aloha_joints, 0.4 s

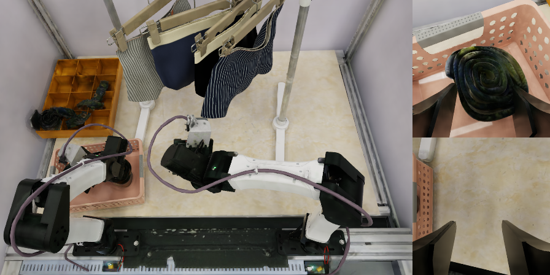R joints 72 93 71 -29 41 55, 212 53 159, 75 24 -62, 13 -96 -23, 56. L joints -9 76 27 -30 -69 -77, 207 418 65, 22 91 -35, 97 -25 -3, 60. Camera -159 -28 955, 48 3 -87, 0 -100 -4
[-0.166, 1.325, 0.463, -0.523, -1.207, -1.342, 0.70, 1.256, 1.628, 1.237, -0.514, 0.713, 0.962, 0.65]

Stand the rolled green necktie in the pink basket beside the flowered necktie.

[-0.175, 1.358, 0.438, -0.433, -1.264, -1.345, 0.22, 1.256, 1.628, 1.237, -0.514, 0.713, 0.962, 0.65]
